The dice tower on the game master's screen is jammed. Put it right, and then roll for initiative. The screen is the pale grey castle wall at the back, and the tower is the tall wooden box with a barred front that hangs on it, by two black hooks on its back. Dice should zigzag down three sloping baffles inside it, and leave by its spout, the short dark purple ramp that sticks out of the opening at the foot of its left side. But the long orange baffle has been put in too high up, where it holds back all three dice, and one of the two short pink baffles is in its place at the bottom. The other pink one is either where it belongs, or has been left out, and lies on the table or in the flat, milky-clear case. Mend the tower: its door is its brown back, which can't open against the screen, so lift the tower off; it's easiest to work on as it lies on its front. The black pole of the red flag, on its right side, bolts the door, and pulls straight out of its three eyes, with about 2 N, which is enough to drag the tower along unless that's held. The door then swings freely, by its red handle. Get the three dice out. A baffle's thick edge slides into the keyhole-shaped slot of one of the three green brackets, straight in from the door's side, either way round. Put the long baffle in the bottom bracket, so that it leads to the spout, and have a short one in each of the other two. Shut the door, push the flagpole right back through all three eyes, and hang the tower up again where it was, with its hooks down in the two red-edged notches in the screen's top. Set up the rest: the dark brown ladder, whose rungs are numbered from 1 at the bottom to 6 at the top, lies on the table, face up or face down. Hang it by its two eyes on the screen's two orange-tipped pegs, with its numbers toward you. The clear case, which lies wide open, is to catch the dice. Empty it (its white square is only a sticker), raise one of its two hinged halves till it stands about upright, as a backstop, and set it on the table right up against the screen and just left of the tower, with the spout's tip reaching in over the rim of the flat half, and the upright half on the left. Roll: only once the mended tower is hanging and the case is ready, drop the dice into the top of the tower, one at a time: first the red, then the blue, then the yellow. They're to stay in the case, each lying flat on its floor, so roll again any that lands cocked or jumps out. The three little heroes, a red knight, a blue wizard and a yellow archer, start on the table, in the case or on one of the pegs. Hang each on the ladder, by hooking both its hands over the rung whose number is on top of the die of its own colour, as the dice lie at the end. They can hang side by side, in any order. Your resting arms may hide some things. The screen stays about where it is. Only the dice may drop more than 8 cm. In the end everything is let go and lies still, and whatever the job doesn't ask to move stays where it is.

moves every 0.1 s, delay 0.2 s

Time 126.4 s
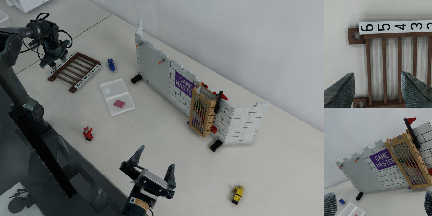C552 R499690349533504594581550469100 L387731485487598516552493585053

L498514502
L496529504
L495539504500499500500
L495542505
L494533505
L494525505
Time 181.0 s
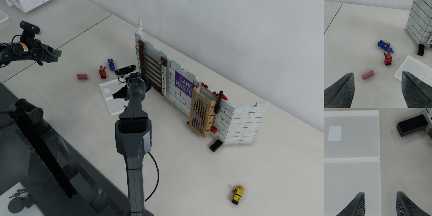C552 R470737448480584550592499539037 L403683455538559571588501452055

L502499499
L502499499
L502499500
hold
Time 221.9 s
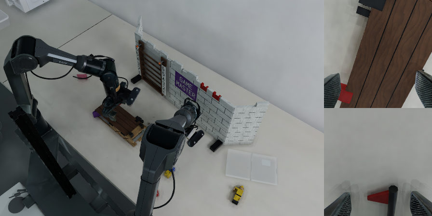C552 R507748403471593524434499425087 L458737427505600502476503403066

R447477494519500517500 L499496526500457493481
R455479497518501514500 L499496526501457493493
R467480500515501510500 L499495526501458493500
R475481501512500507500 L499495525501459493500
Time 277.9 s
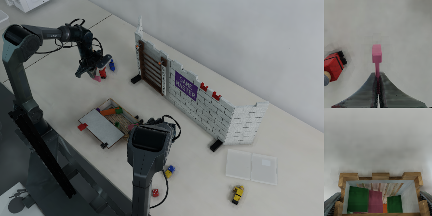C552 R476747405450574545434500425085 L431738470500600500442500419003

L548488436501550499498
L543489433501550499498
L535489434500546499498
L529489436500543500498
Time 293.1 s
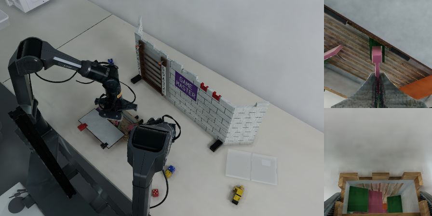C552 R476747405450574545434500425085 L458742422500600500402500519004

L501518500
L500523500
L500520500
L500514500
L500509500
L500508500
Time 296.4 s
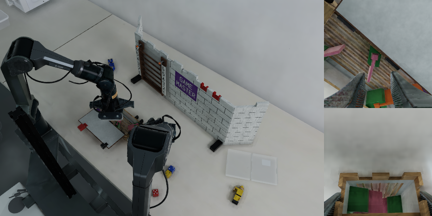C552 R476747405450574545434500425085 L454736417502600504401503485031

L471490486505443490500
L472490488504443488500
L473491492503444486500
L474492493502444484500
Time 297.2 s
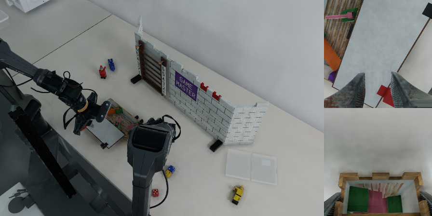C552 R476747405450574545434500425085 L434731408512597520486522403031

L481497502495450479500
L483498503494455480500
L487499503494463482500
L490499503494469485500
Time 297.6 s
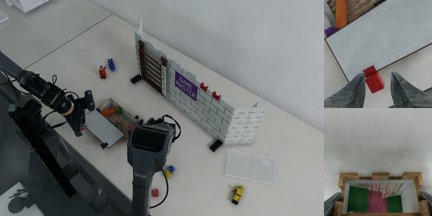C552 R476747405450574545434500425085 L426731408520595525545514412031

L494499503496477488500
L497498502497483490500
L500498502498490494500
L501498502499495496500
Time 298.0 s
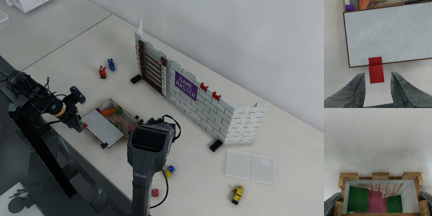C552 R476747405450574545434500425085 L423731408525593527570502428031

L502498501
L502498501
L502498501
L502497501
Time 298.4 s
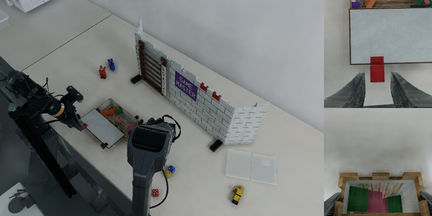C552 R476747405450574545434500425085 L423731408525593527573500432031

L502498501
L502499501
L501499500
hold
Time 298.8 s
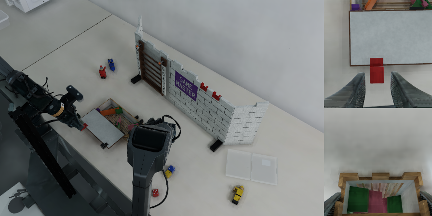C552 R476747405450574545434500425085 L423731409527593527573499431031

hold
L500510500501501500500
L500520500
L500526499
L501527497
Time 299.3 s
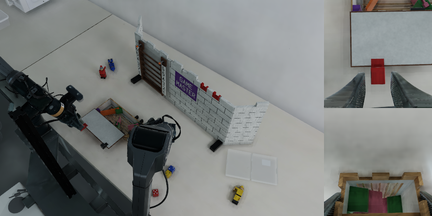C552 R476747405450574545434500425085 L423732409527592528573499432031

L502523497
L501519498
L501512498
L501507498
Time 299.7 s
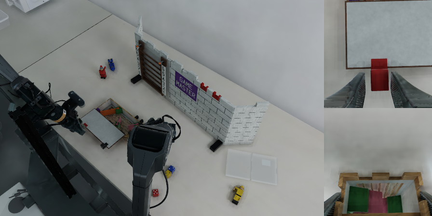C552 R476747405450574545434500425085 L423740409527592528573500431031

L500504499
L499503499
L499503499501500502495
L499503499501500502495
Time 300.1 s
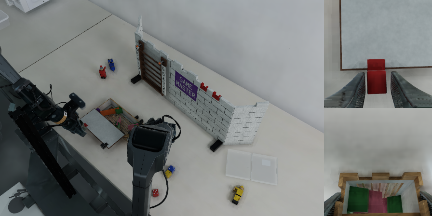C552 R476747405450574545434500425085 L423741409528592528572499431031

L499502500500500501492
L500500500500500500492
L501500500500500500492
L500500500500500500492
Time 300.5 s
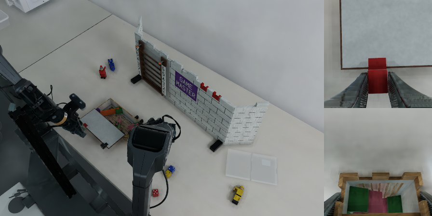C552 R476747405450574545434500425085 L423742409526592528572500431021

L500500500500500500492
L500500500500500500495
L501500500500500500495
L502488502500500500506
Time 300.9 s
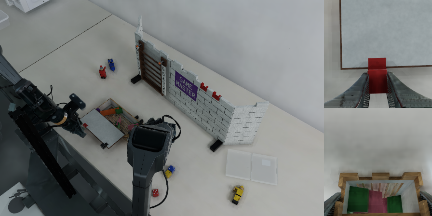C552 R476747405450574545434500425085 L423742409526592528572500431020

L503477503
L506466507501500499500
L509461510
L512461514
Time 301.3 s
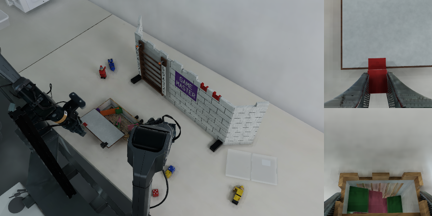C552 R476747405450574545434501425085 L423738409526593528573500431020

L515462517502500498500
L518465520502500498500
L521468523502500497500
L524472526502500497500
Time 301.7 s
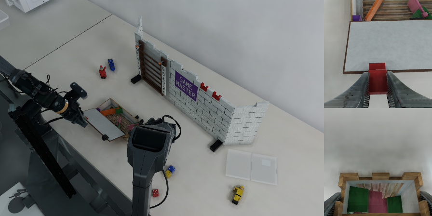C552 R476747405450574545434501425085 L427728413526592528573501431020

R498501500 L525475527502500497500
R498501500 L526480529501500499500
R498501500 L527485529499500501500
R498501500 L528490530498500502500
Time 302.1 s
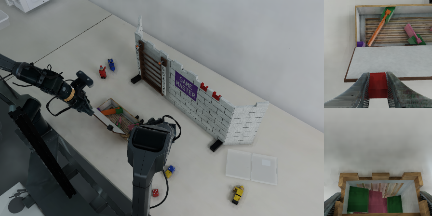C552 R476747405450574545433501425085 L434721420526592529573501431020

R498501500 L528494530498500502500
R498500500 L528500530498500501500
R498501500 L528504529498500501500
R498501500 L528509528497501501500
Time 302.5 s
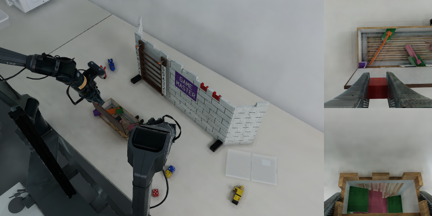C552 R476747405450574545433501426085 L442720429522594525573501431020

R498501500 L526513527497500502500
R498500500 L525518525497500502500
R498500500 L523521523497500502500
R498501500 L520525521497501502500
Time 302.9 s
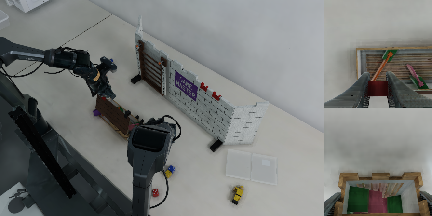C552 R476747405450574545433501425085 L450724437519596522573501431020

R498501500 L518528518497501502500
R498501500 L514531514496500502500
R498501500 L511534511496500502500
R498500500 L508533507496500502500
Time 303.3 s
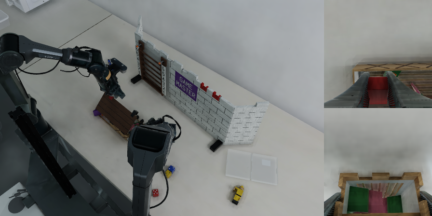C552 R476747405450574545433501425085 L455733443515597518573501431020

R498500500 L505532504497500503500
R498501500 L502526502497500502500
R498501500 L501521500
R498501500 L500513500
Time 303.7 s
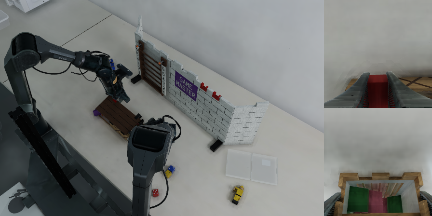C552 R476747405450574545433501425085 L457743445512598515573501431020

R498500500 L500509500
R498500500 L500507500
R498500500 L500507500
R498501500 L500506499
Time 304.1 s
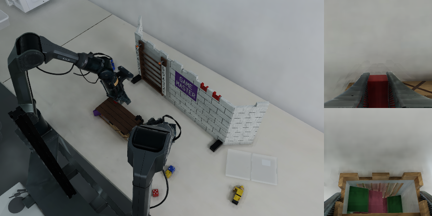C552 R476747405450574545433501425085 L457745445512598514573501431020

R498501500 L500505499
R498500500 L499504499
R498500500 L499503499
R498500500 L499503499
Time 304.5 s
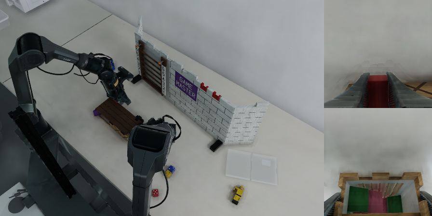C552 R476747405450574545433501425085 L457746445513598514573500431020

R498501500
R498501500
R498500500
R498500500
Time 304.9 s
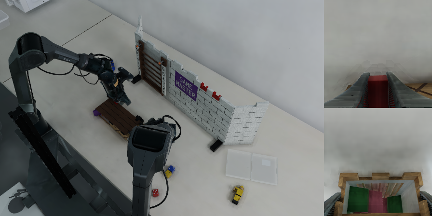C552 R476747405450574545433501425085 L457746445513598514573500431020

R498500500
R498501500500500500516
R498500500500500500516
R498501500500500500514
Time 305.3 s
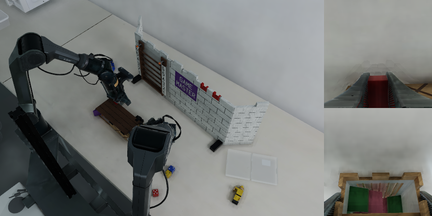C552 R476747405450574545433501425085 L457747445513598514573500431020

R495488507503500503500
R496489508502501503500
R496489507502501503500
R497490507502501503500
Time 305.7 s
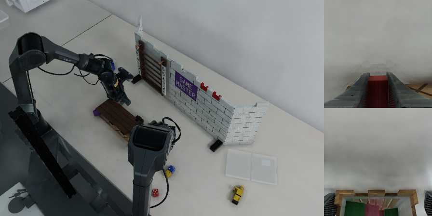C552 R477751403452577543434501425099 L457747445513598514572500431020

R503483501503501502500
R510476495504501502500
R514472489503501502500
R517473484502501502500
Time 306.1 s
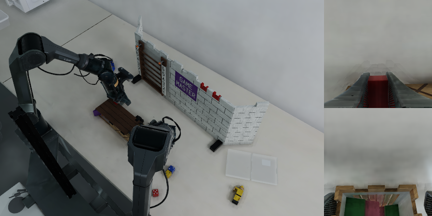C552 R477748404451575545433501426099 L457747445513598514573500431020

R514480484
R510485486501500502500
R505491491
R502495494
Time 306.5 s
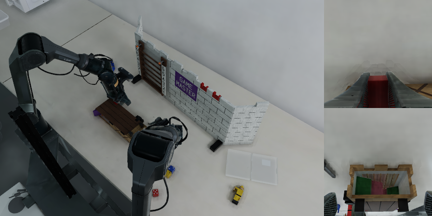C552 R482740400450573547433501426099 L457747445513598514573500431020

R501497496
R501498496
R501498496
R501499497
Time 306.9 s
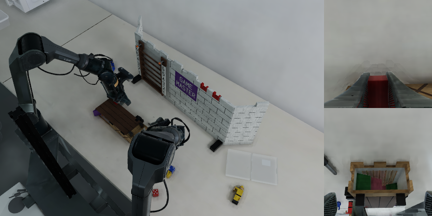C552 R483739399449572547433501426099 L457747445513598514573500431020

hold
hold
hold
hold
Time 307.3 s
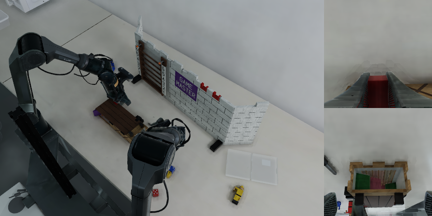C552 R483739399449572547432500426099 L457747445513598514573500431020

R515501506494497495500
R529501511489494491500
R550503514484496485500
R562506512481498481500
R561507508483502481460
R554506505486504482460
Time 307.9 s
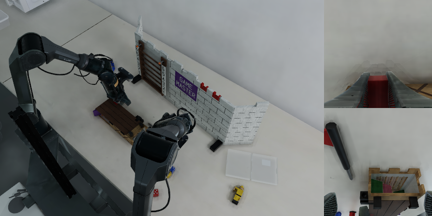C552 R495739402458584534437500422099 L457747445513598514573500431020

R540504503490504487467
R530503504493504490487
R518502504496502495500
R509502504498502498500
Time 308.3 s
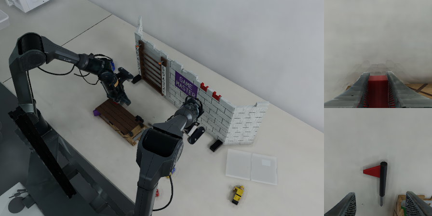C552 R510740403474593524435501424054 L457747445513598514573500431020

R504502503
R502502504
R502502504
R502502504
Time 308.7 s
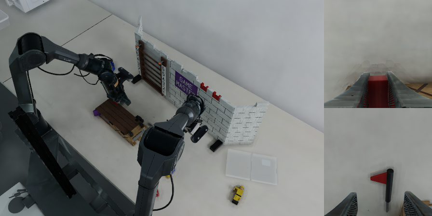C552 R512740403475594522434500425054 L457747445513598514573500431020

R502501503
R502501503
R501500502
hold
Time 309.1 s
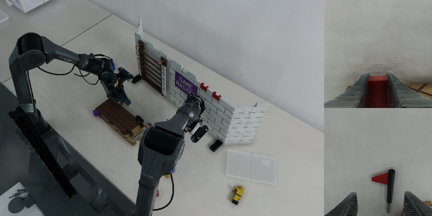C552 R512740404475594522434500425054 L457747445513598514573500431020

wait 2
R494509502
R488517504500499499500
R487522504
R486523503
R489520503
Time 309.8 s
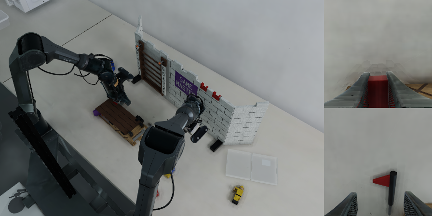C552 R511743405476595522434501425054 L457747445513598514573500431020

R491516503
R492515503
R492514502
R492514502
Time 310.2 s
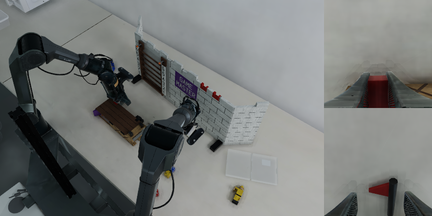C552 R509748406476595522433500426054 L457747445513598514573500431020

R492513501
R493510501
R494506500
R495504499
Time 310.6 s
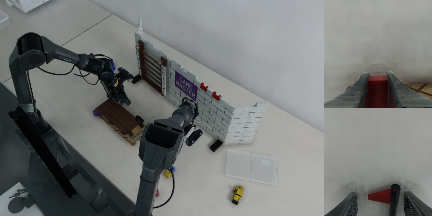C552 R508752407476595522433500426054 L457747445513598514573500431020

R495503499
R495503499
R495503499
R496503498
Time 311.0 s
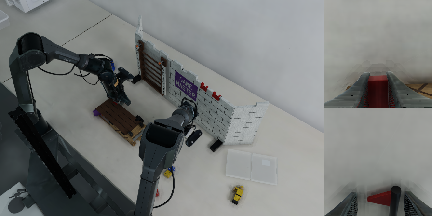C552 R508752407476595522433500426054 L457747445513598514573500431020

R496503498
R497502498
R497502498
R498502498
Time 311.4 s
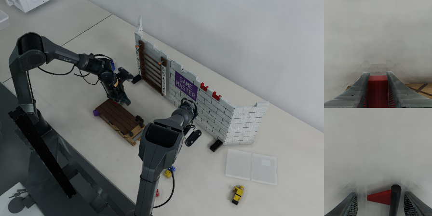C552 R507752407476594523433501425054 L457747445513598514573500431020

R499502498
R499502498
R499502498
R499502498
R499502498
R499502498
R499502499
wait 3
R500501499500499501460
R500501499500499501460
R501501499500500500461
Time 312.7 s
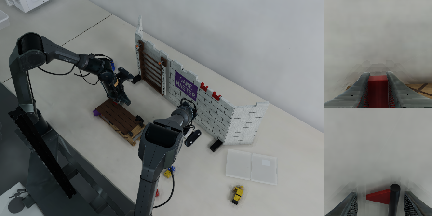C552 R507752407476594522434501425040 L457747445513598514573500431020

R502501500500501500467
R502501500500501500467
R502501499500501500467
R502490496
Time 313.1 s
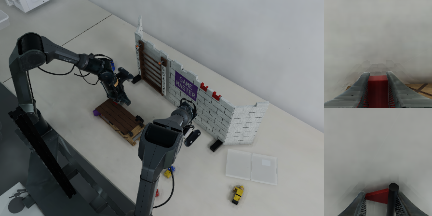C552 R506752407475594522435501424034 L457747445513598514573500431020

R503478492500502500490
R503476481500503500490
R504474474501504499490
R502477484502504499490
R500481497503503499490
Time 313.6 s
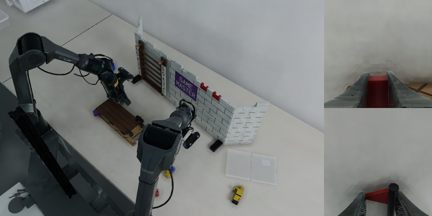C552 R505750401475595520434498425034 L457747445513598514573500431020

R502483506504502498490
R503484507504502498490
R504484508504501498490
R505484508505501498490
